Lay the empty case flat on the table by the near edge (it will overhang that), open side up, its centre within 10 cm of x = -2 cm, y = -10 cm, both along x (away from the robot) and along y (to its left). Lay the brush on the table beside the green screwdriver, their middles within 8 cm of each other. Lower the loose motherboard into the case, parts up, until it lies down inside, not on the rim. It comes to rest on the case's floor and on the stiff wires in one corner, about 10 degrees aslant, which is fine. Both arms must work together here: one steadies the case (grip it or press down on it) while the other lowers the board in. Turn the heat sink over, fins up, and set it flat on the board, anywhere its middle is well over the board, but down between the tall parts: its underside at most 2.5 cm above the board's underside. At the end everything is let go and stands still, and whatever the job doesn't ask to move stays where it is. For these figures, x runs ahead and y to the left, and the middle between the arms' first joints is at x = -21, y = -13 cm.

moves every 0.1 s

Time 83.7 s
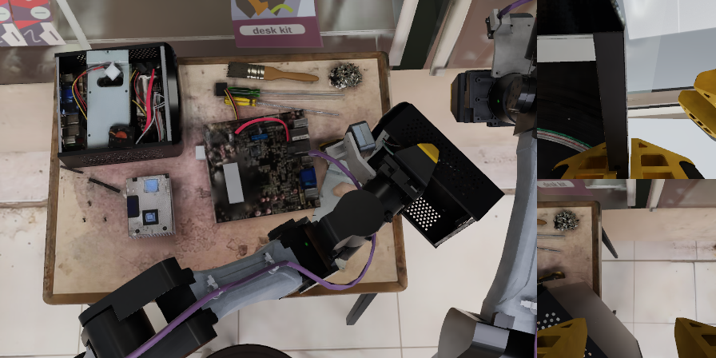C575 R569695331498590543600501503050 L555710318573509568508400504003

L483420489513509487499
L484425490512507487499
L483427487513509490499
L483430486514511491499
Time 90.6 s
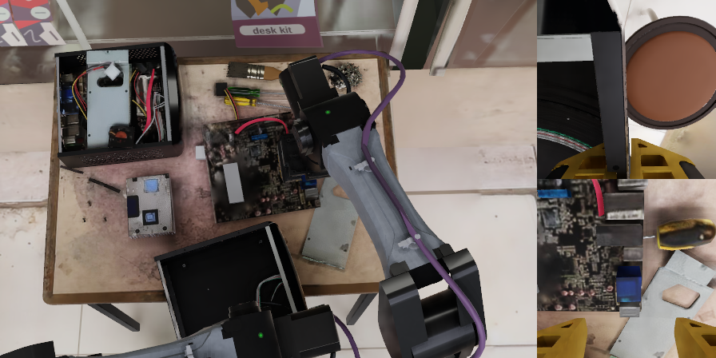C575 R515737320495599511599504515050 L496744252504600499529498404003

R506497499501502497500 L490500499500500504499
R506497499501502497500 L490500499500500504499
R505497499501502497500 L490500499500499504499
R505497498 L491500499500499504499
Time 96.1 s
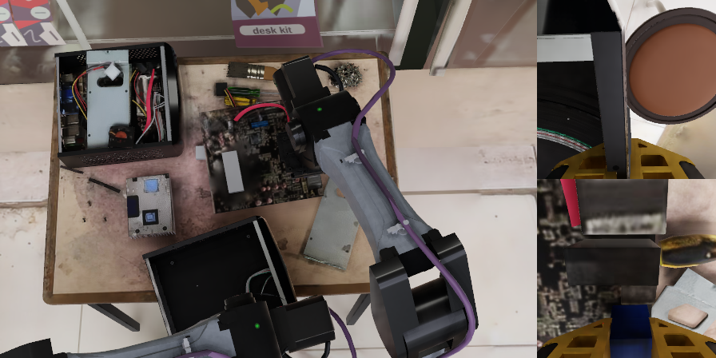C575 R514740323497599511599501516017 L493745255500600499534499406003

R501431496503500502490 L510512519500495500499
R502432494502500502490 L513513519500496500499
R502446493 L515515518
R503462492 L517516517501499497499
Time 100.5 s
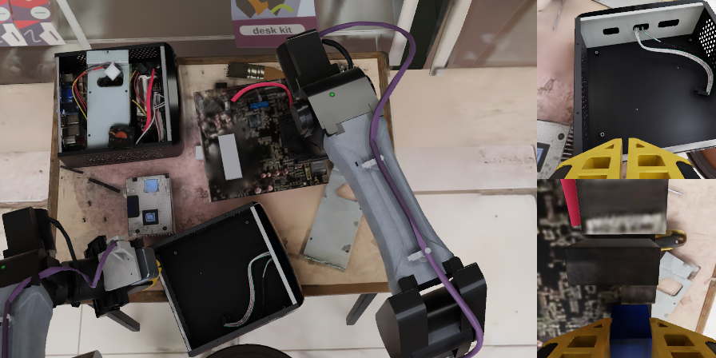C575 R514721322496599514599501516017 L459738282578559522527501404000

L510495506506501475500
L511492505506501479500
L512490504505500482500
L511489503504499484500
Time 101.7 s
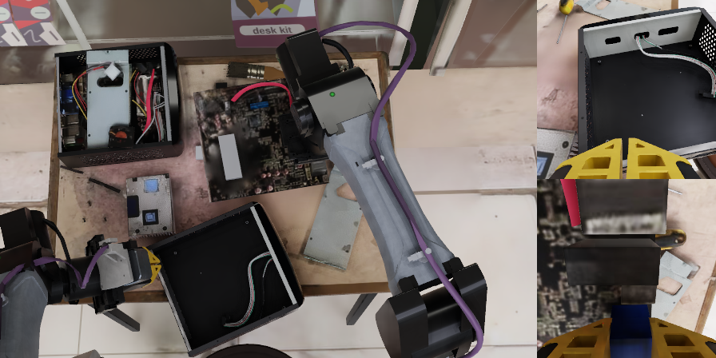C575 R514721322496599514599502517017 L459738283582552523524505403000

L511491501499498484500
L511491501499498485500
L511491501499498485500
L511491501499498484500
L510491501500498484500
L510491501500498485500
L511491501499498484500
L511491501499498484500
L511491501499498484500
L511491501499498484500
L511491501499498484500
L510491501500498486500
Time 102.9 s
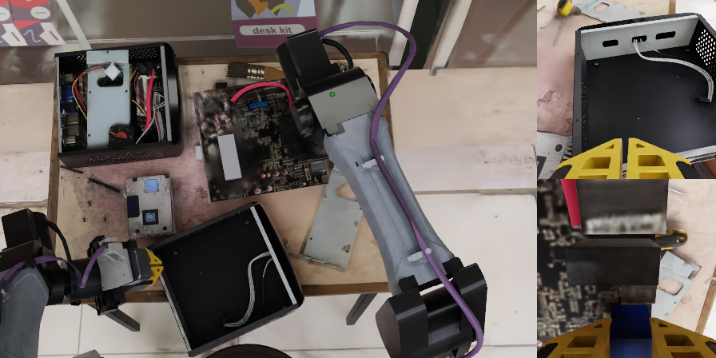C575 R514721322496599514599502517017 L459739283584549522525501403000

L508489503502498488500
L506489504503498491500
L505489504503498492500
L505490503502498492500
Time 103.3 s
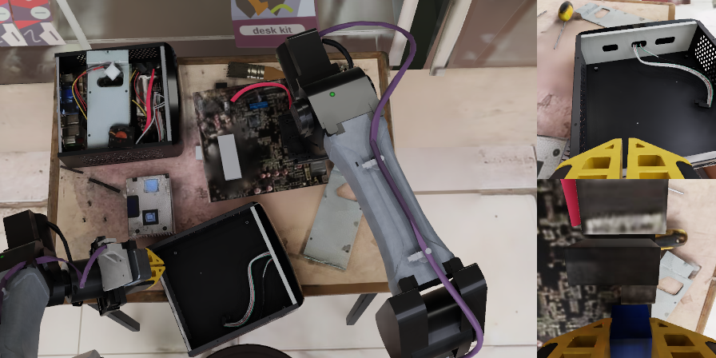C575 R514721322496599514599502517017 L460739283585547522525501403000

L505490503502499492500
L505490503502499492500
R497500485502497497490 L504495504502499492500
R495499471504495495490 L503500505502499492500
R494498460506493493490 L503503506502499493500
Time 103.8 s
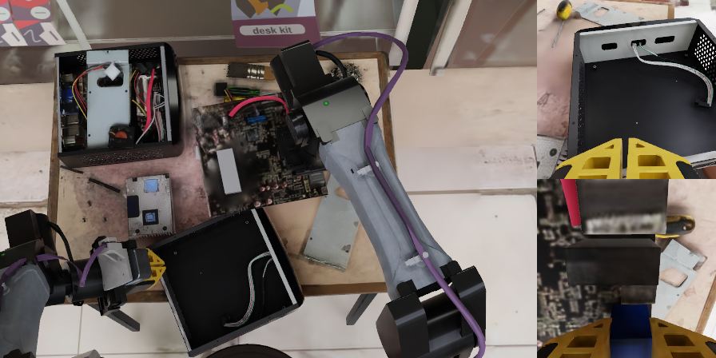C575 R513724315498600510598500521017 L460740283586546521525499403000

R492489459510492493490 L502504505503499494500
R493483465514493494490 L502504505504499495500
R496486470515496494490 L501504505503499495500
R497492470514497493490 L501504504502499497500
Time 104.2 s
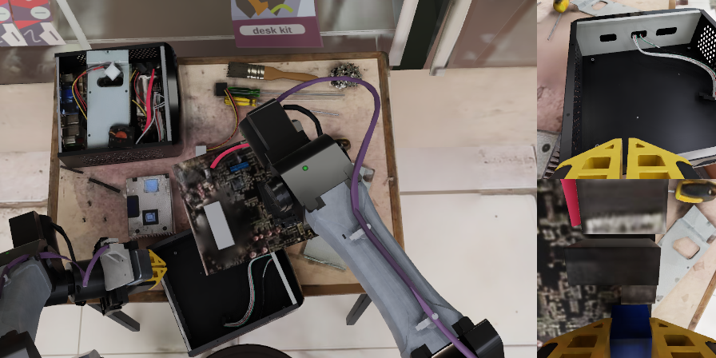C575 R509721300503599516594492533017 L460744283586546521524498403000

R497495470514498493490 L500503503502499498500
R497496473513498493490 L500504501
R500495485512501495490 L500504501
R502499491512502496490 L499506500500500500500
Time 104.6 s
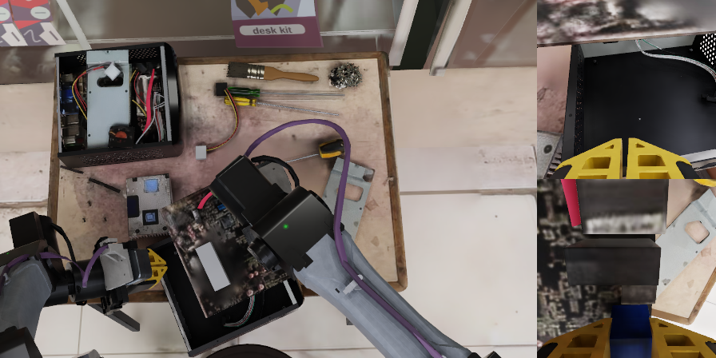C575 R506721290507597521590485540017 L460744283587545522525499403000

R504503493511503496490 L499507499
R504506491510503497490 L499508499500500502500
R501503494510502498490 L498509498500500503500
R501501498511503499490 L498510498500500504500
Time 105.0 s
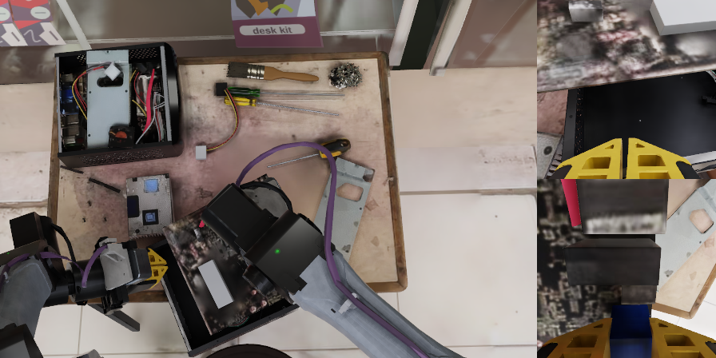C575 R506724284511597523588480542017 L460744283587543522525499403000

R501500501511503500490 L498511498499501504500
R502500501510503500490 L497511498499501504500
R502499501510503500490 L497511498499501504500
R502499501510503499490 L497512498498501505500
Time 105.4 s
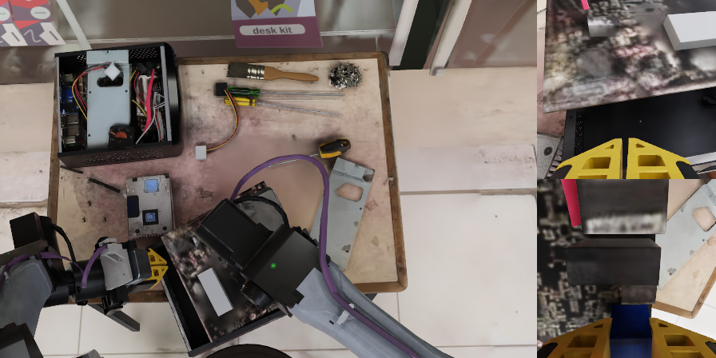C575 R506725282511596526587478543017 L460744283587543522525499403000

R502499501509503500490 L497512497499501505500
R503498504509504500490 L497512497499501505500
R504497506509504501490 L497512498499501505500
R503496507509504501490 L497512497499501505500
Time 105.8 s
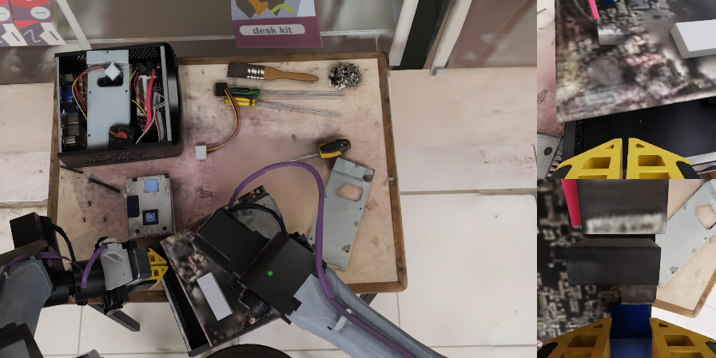C575 R505726281512596526587477543017 L460744283587543522525499403000

R503496507508504501490 L497512497499501505500
R503496507508503500490 L497512497499501505500
R503496507508503500490 L497512497499501505500
R503496507508503500490 L497512497499501505500
R503496507508503500490 L497512497499501505500
R503496507508503500490 L497512497499501505500
R503496507508503500490 L497512497499501505500
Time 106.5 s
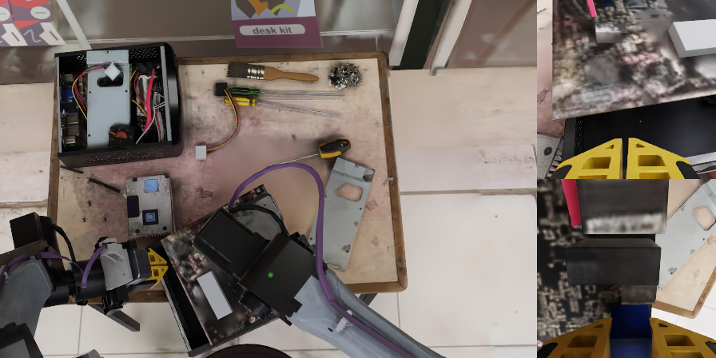C575 R506726281512595528587476542017 L460744283587543522525499403000

R503496506507503501490 L497512497499501505500
R503497505505503501490 L497512497499501505500
R501498503503502500490 L497512497499501505500
R500500503 L497512497499501505500
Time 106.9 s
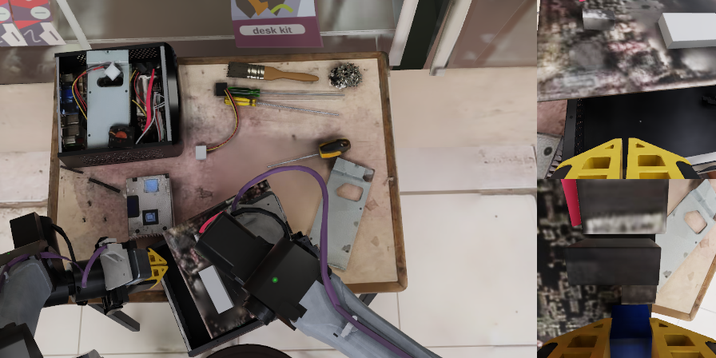C575 R506725282512594532588475539017 L460744283587543522525499403000

R500500502 L497512497499501505500
L497512497499501505500
L497512498499501505500
L497512497499501505500
L497512497499501505500
L497512497499501505500
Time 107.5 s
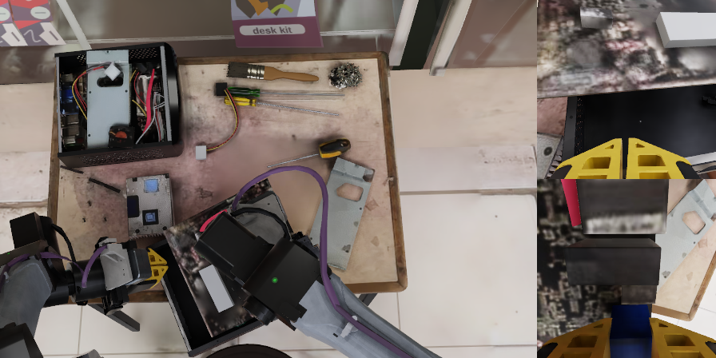C575 R506725282513594533589474539017 L460744283587543522525499403000

L497512497499501505500
L497512497499501505500
L497512497499501505500
L497512497499501505500
L497512497499501505500
R499504500 L497512497499501505500
R498507500 L497512497499501505500
R498510500 L497512497499501505500
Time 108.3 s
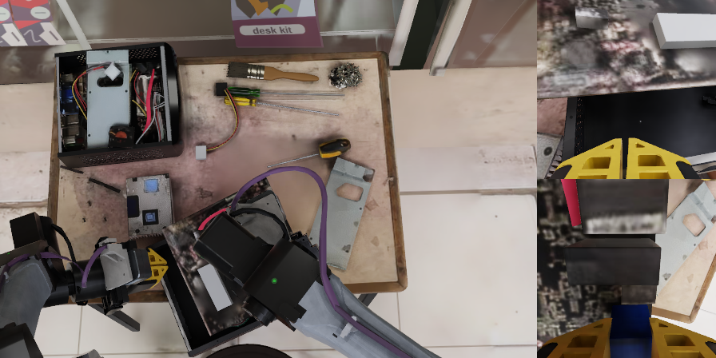C575 R506725283512593533589475539017 L460744283587543522525499403000

R498511499 L497512497499501505500
R498512499 L497512497499501505500
R497512499 L497512497499501505500
R497513500 L497512497499501505500
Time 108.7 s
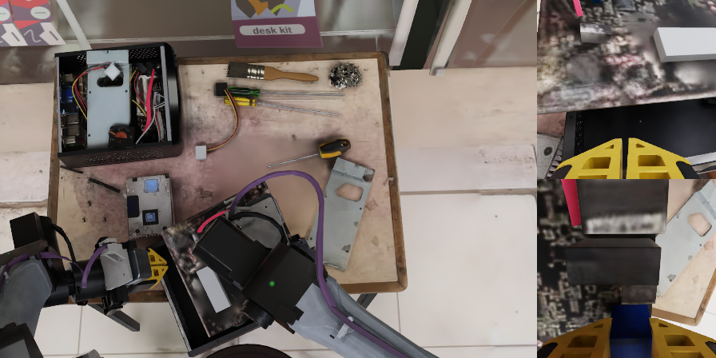C575 R505727282512593534589475539017 L460744283587543522525499403000

R498513500499500499490 L497512497499501505500
R499513498 L497512497499501505500
R500512495 L497512497499501505500
R501511493 L497512497499501505500
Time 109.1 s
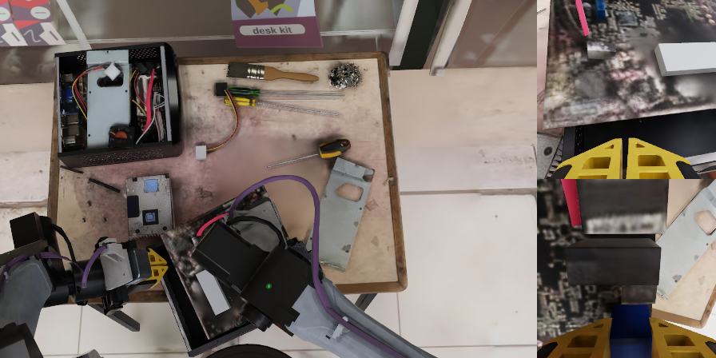C575 R505730281512593533589475539017 L460744283587543522525499403000

R501509494 L497512497499501505500
R502508494 L497512497499501505500
R501507494498501499490 L497512497499501505500
R501508494 L497512497499501505500
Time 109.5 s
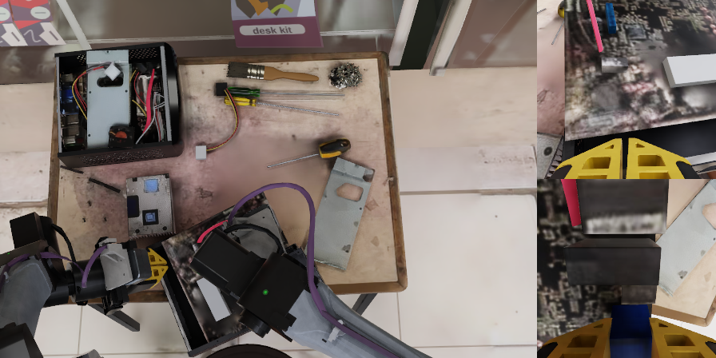C575 R505732280512594533588474539017 L460744283587543522525499403000

R501506495 L497512497499501505500
R501509496496501498490 L497512497499501505500
R499510497494502497490 L497512497499501505500
R498512498492502497490 L497512497499501505500
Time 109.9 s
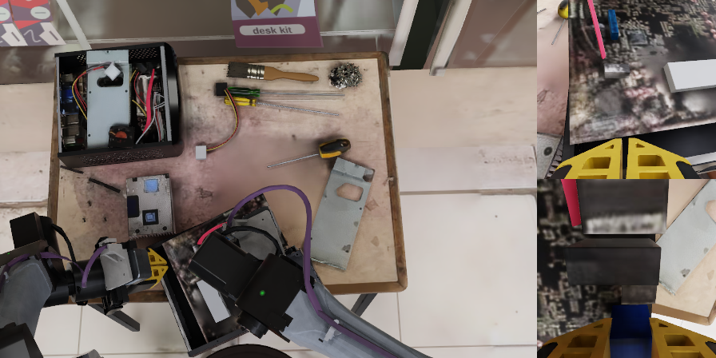C575 R505734279514594531588474539017 L460744283587543522525499403000

R496512498491502497490 L497512497499501505500
R493507497492502498490 L497512497499501505500
R490503496493502500490 L497512497499501505500
R490502496494502500490 L497512497499501505500
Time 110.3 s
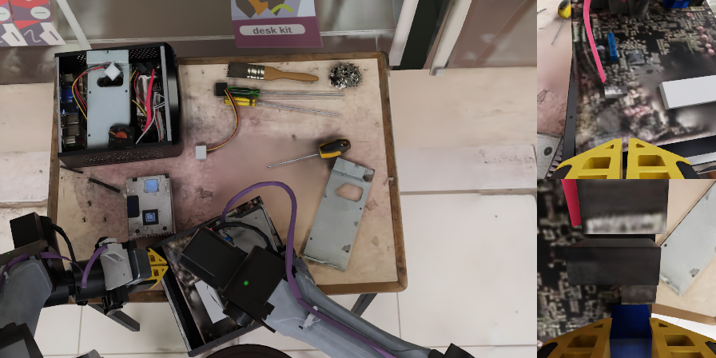C575 R503737279517595528588473539017 L460744283587543522525499403000

R492502495494502500490 L497512497499501505500
R492503494494501499490 L497512497498501505500
R491502492494501499490 L497512497499501505500
R490501492494501499490 L497512497499501505500
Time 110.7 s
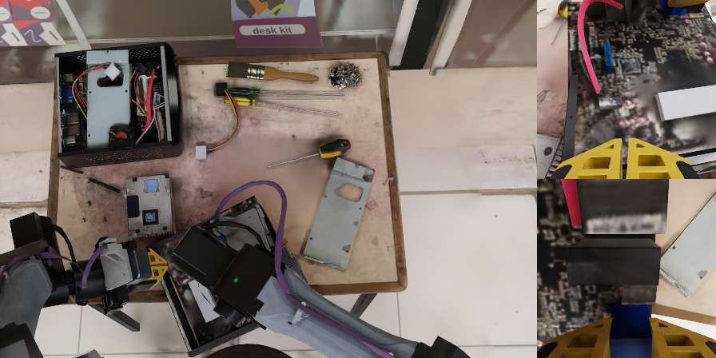C575 R500738279517595527589474538017 L460744283587543522525499403000

R491501491494501499490 L497512497499501505500
R493501491493501499490 L497512497499501505500
R493502491494501498490 L497512497499501505500
R493502491494501498490 L497512497499501505500
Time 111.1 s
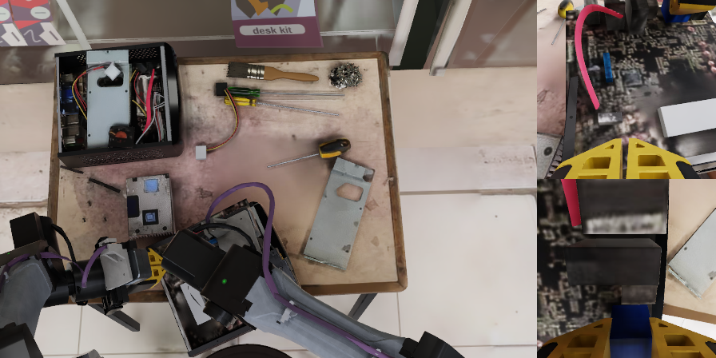C575 R497739279517595525589474538017 L460744283587543522525499403000

R493502491494501498490 L497512497499501505500
R497504492493501499490 L497512497499501505500
R500506494493502499490 L497512497499501505500
R502508495493501499490 L497512497498501505500
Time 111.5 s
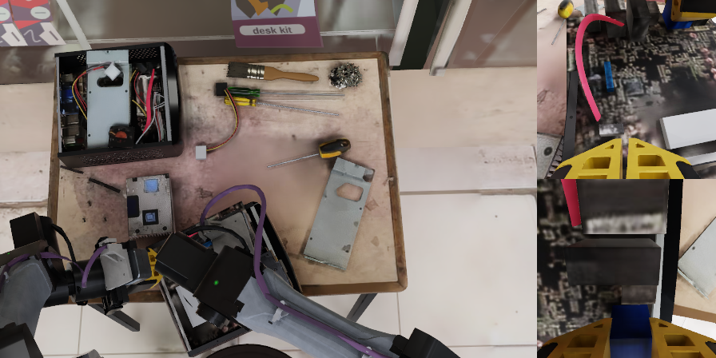C575 R496739278517596524589474538017 L460744283587543522525499403000

R502510495493501499490 L497512497499501505500
R502512495493501500490 L497512497499501505500
R503514495492500501490 L497512497498501505500
R504516495491500501490 L497512497499501505500
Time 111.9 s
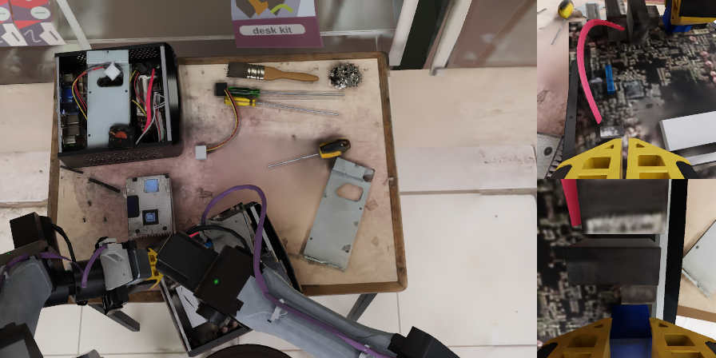C575 R496741278516596523589476538017 L460744283587543522525499403000

R505517495491500501490 L497512497499501505500
R505516496491499501490 L497512497499501505500
R506516497492499502490 L497512497499501505500
R506515497492499502490 L497512497499501505500
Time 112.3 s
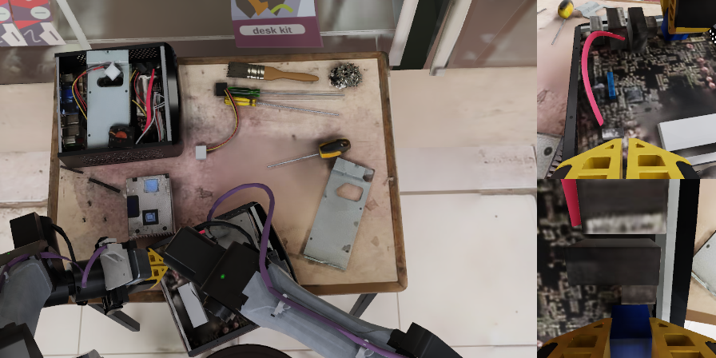C575 R497744278515597520590479537017 L460744283587543522525499403000

R506515497492499502490 L497512497499501505500
R504510497493498502490 L497512497499501505500
R503507496494498501490 L497512497498501505500
R503505496494498501490 L497512497499501505500
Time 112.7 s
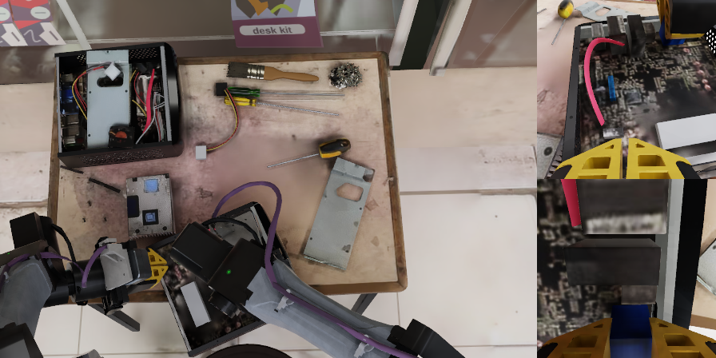C575 R497746278513598518591481538017 L460744283587543522525499403000

R503505496494498500490 L497512497499501505500
R503505495494498500490 L497512497498501505500
R503505495495498500490 L497512497499501505500
R503504495495498500490 L497512497499501505500
R503504495495499500490 L497512497499501505500
R503504495495499500490 L497512497499501505500
R504504495495499500490 L497512497498501505500
R503504495495499500490 L497512497499501505500
R503504495495499500490 L497512497499501505500
R503504495495499500490 L497512497499501505500
R503504495495499500490 L497512497499501505500
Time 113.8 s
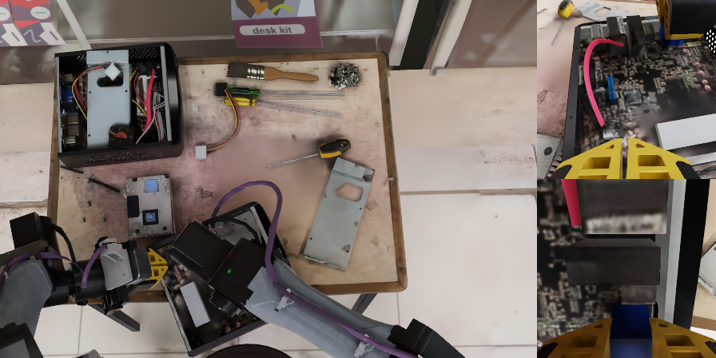C575 R497746278513598517591481538017 L460744283587543522525499403000

R504504495495499500490 L497512497499501505500
R504504495495498500490 L497512497499501505500
R503504496496498499490 L497512497499501505500
R503503496496499499490 L497512497499501505500
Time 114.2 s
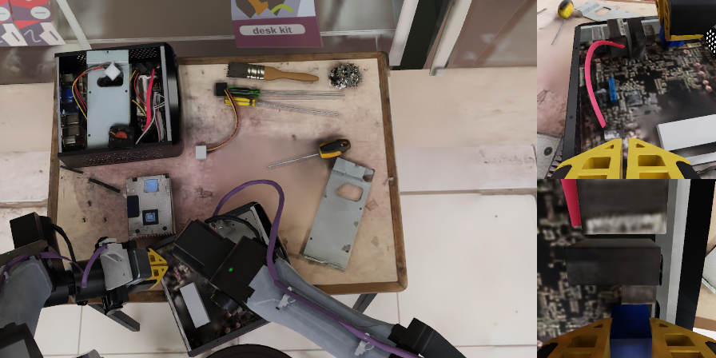C575 R497747278512598516591483538017 L460744284587543523525499403000

R503503496497499499490 L497512497498501505500
R503502496497499499490 L497512497499501505500
R503502496497499499490 L497512497499501505500
R503503496497499499490 L497512497499501505500
R503503496497499499490 L497512497499501505500
R503503496497499499490 L497512497498501505500
R503502496497499499490 L497512497499501505500
R503502496497499499514 L497512497499501505500
R503502496497499499512 L497512497499501505500
R503502496497499499510 L497512497499501505500
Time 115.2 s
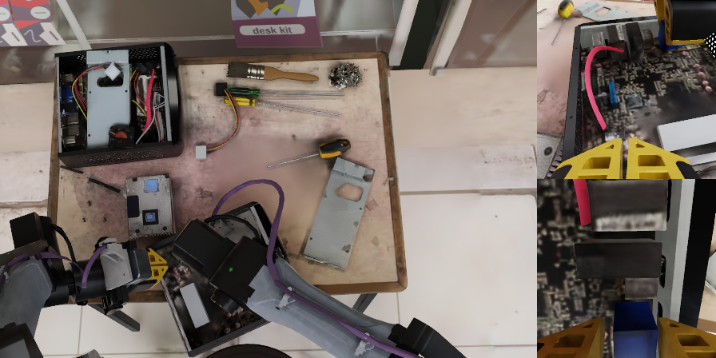C575 R497747278511598516591484539028 L460744284587543523525499403000

R504502496497499498500 L497512497499501505500
R505502497497499498500 L497512497498501505500
R505502497498499498500 L497512497498501505500
R503485494 L497492500499500503514
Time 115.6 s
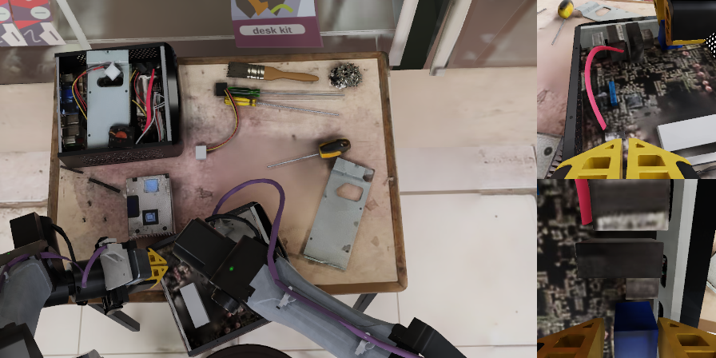C575 R497747278510598515591484539028 L460744284587543523525499403002

R500467491 L497472503499500502506
R499458493499504505508 L495468510495498509508
R500455496501508512508 L496466516491496513500
R506465495501512516507 L497476517484491515514
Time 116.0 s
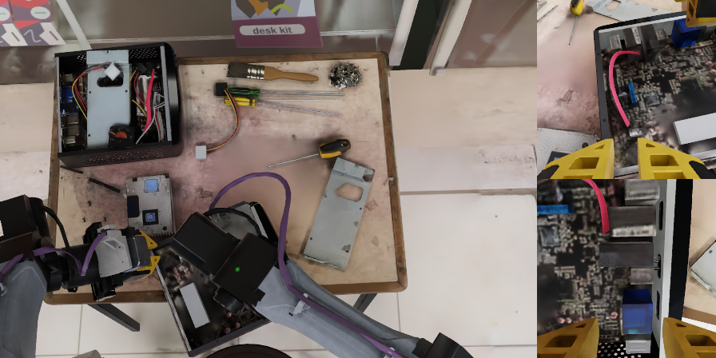C575 R494736279502598518593492537036 L458737288580554524525505403013

R507475497501514518500 L497484516479487515510
R507485500501516519500 L494491518477482514514
R505492501501515520500 L493492521478479513509
R499491505502515523505 L492493523481477512512
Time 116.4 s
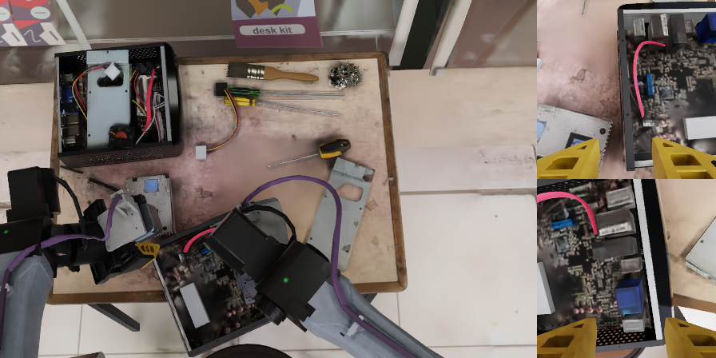C575 R498731279487597521597508523039 L457734294567571522537493408030

R495489508503515525505 L492494524482475511508
R492487510504514526506 L492496526484474510512
R491486510505513527500 L492496528486473510508
R491485511505513528505 L492496528489472509511
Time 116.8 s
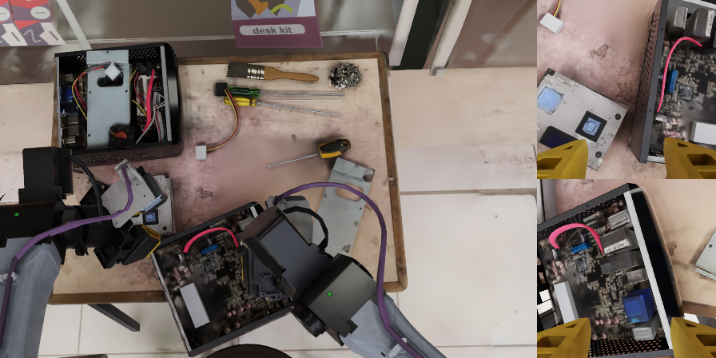C575 R499729281470591529595528510046 L454735299552583521558483420045

R491483512506512529500 L492495530491471509508
R490482514506512529505 L493496530493471508511
R489480515506511529500 L493495532495470508508
R489479516506510530506 L494496532497470507511
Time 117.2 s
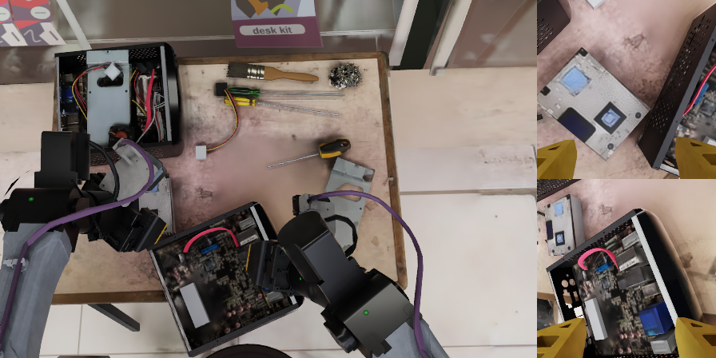C575 R500726284454580538587550500052 L452736303537590522578483439060

R489478517506509531500 L494495532499470507508
R490476517507508532506 L495495531500469507511
R489473517508507532500 L495495531501469507507
R489471518508505532507 L495495530503469506511
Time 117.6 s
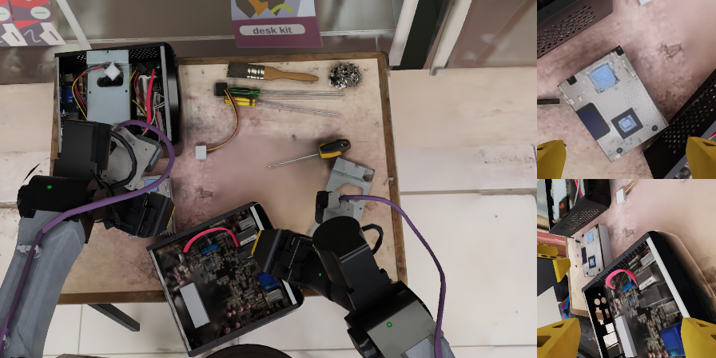C575 R501724288440565547571570494060 L450738308522595523592488463073

R489469519508504533505 L495495529505468506507
R491468520508502534508 L496495527506468506511
R491467519508501534506 L497495526507468506508
R492464520508498534510 L498495526509468506511
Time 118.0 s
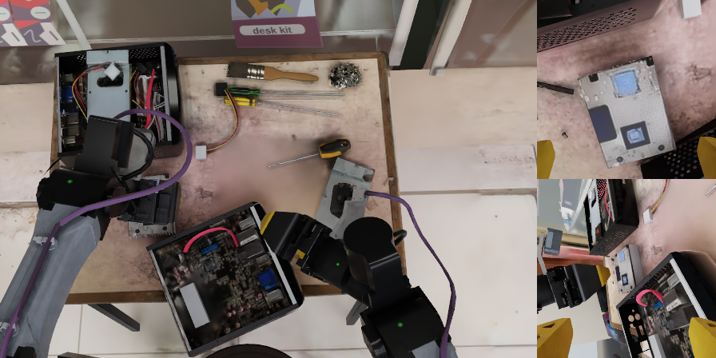C575 R502722294429545554548587491070 L449740310507596526599496489087

R491462520509496534508 L498495525510468506507
R492465520507493532512 L499493523510475503500
R493468516506490529509 L499492521509483501500
R493468513507489525505 L499490519509490500500
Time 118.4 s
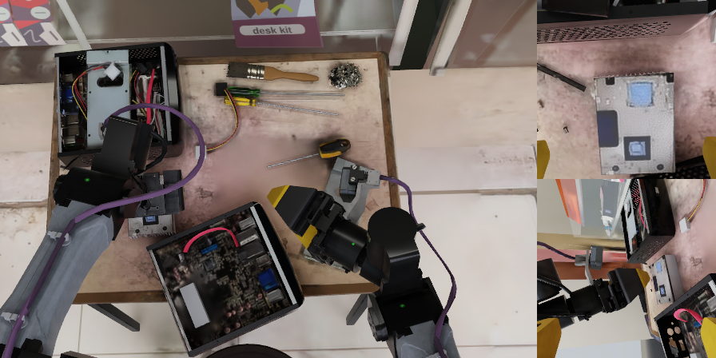C575 R502718301420525555523597490083 L448741311497596528600501509092

R493470506508491518500 L501490518508494499500
R493474502508490514509 L503490517507496499500
R495478502507490512509 L503491517507497499500
R498485505505491511505 L503491516507497499500
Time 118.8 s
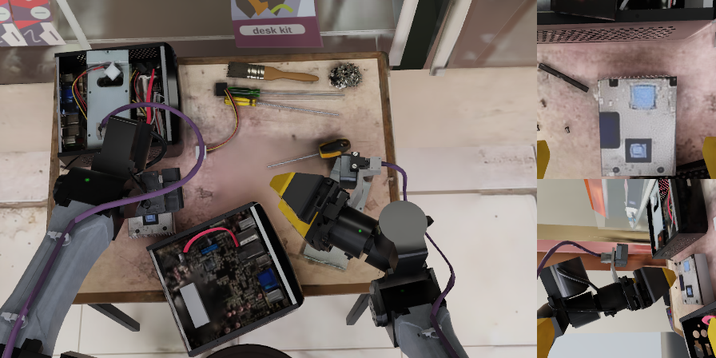C575 R502714304414512550511599494092 L448741312496596529599501511092

R498486505504491511500 L504491516507497499500
R498484504505491511500 L504491516507497499500
R498483503506491510500 L504491516507498499500
R498483501506493507500 L504491516507498499500
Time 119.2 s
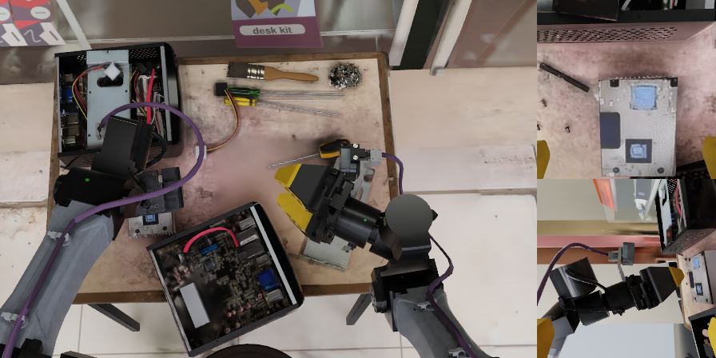C575 R502715306411506545503600493092 L448741312496596529599501511092

R497483499506495505500 L504491516507498499500
R497484499506496503500 L504491516507498499500
R498487500505497502500 L504491516507498499500
R498489501505498502500 L504491516507498499500
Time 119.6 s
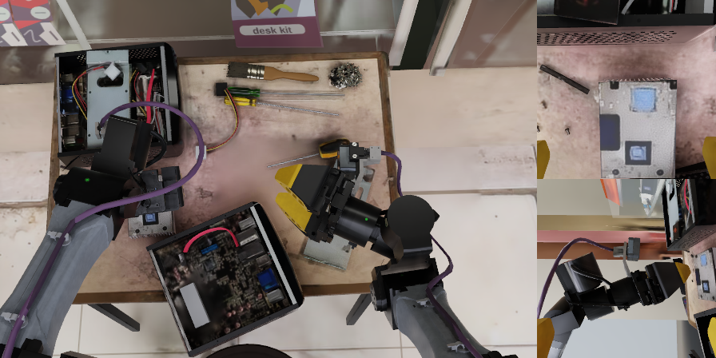C575 R502713305410503543501600494092 L448741313495595530599501512092

R499489501505498502500 L504491514506499499500
R499489501504498502500 L503493511504499499500
R499491501504498502500 L502497506
R499491501503498501500 L501500503
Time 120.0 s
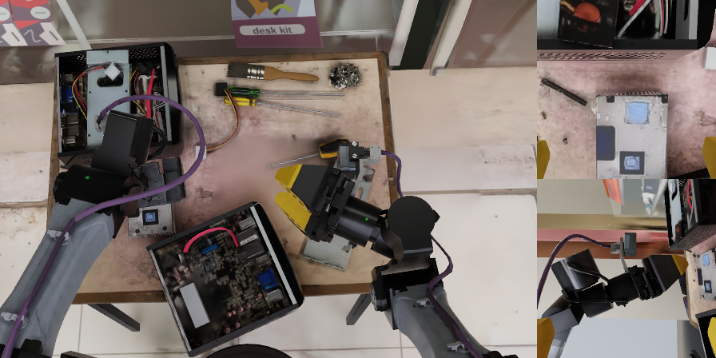C575 R502712305410502543500600495092 L448739315496594534599500513092

R499491502504498501500
R499492502503498501500 L501499502
R499492502503499501500 L501499502
R499492502503499501500 L501499502
R499492502503499501500 L501499502
R499492502503499501500 L501499502
R499492502503499501500 L501499502
R499492502503499501500
R499492502503499501500
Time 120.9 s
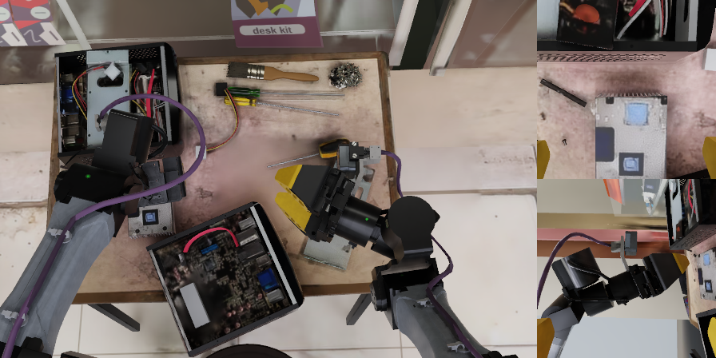C575 R502712305410502543500600496092 L448739316496594534599499513092

R499492502503499501500
R499494502503499501500
R499497501
hold
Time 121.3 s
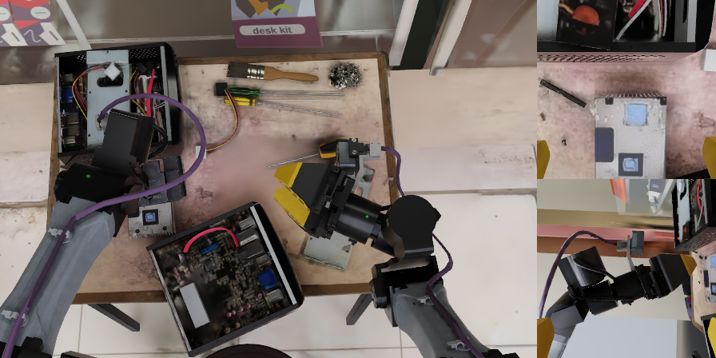C575 R501710306409500542499600499092 L449739316496594534599499513092

hold
hold
hold
hold
L500515500500501500494
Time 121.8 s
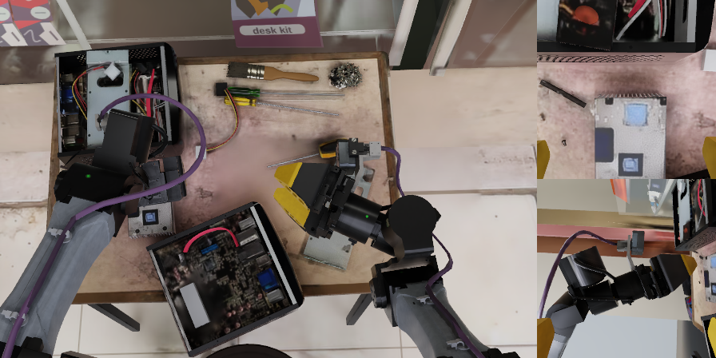C575 R501710306409500542499600499092 L449739316496594534599499513091

L501530500500501500494
L501535499
L499544495
L500544497
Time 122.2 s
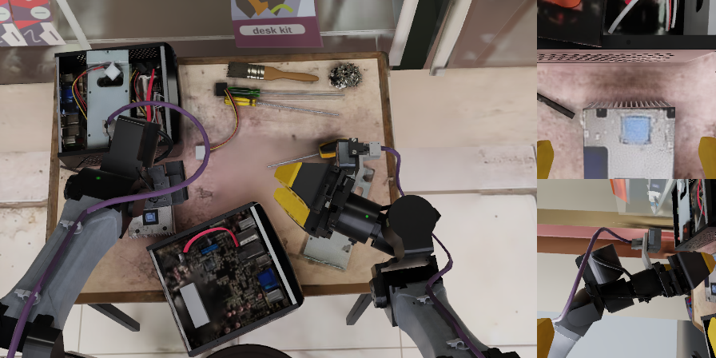C575 R501710306409500542499600499092 L449749317496594534599500513087

L500533497
L500525497
L500517499
L499515497
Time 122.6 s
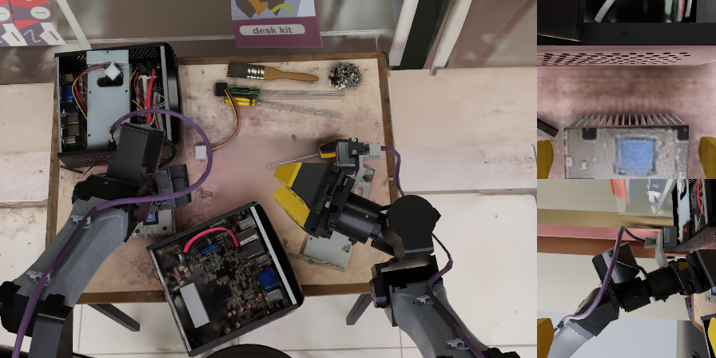C575 R501710306409500542499600499092 L449755318497593536599499513087

L498517493
L498514491
L498512491
L498511491
